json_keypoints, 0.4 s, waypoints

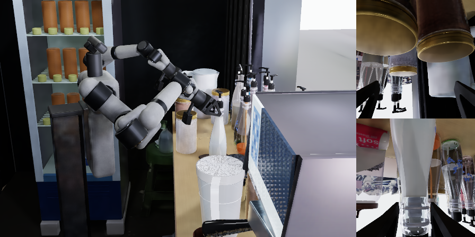R 411 -220 217, 76 0 -65, -1 100 0, 36. L 434 199 229, 69 13 -72, -14 99 4, 89. Camera -304 -1635 767, 34 87 -34, 93 -36 0
{"right": {"points": [320.2, -220.8, 295.4, 411.5, -248.7, 217.4, 411.1, -192.2, 217.1]}, "left": {"points": [352.0, 184.0, 314.9, 426.9, 252.8, 231.1, 441.6, 145.2, 226.4]}}

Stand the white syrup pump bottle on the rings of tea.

{"right": {"points": [319.2, -220.1, 316.7, 410.8, -240.2, 239.3, 410.6, -199.9, 239.1]}, "left": {"points": [352.1, 184.1, 315.0, 426.8, 253.7, 231.3, 441.9, 144.8, 226.6]}}
